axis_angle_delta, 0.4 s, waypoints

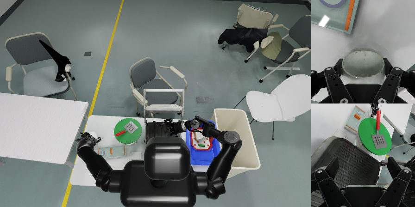R 363 -17 314, -1 78 -62, 77 41 50, 86. L 342 540 32, 26 14 -96, -48 88 0, 74. Camera -135 25 1423, 55 2 -84, 7 -100 2

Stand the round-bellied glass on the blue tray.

right position: 0.0 0.0 0.0; rotation: 0.37 -0.32 -0.87 0.9; gripper: 8.7
left position: -0.5 -0.6 3.5; rotation: -0.37 -0.44 0.81 0.5; gripper: 3.3
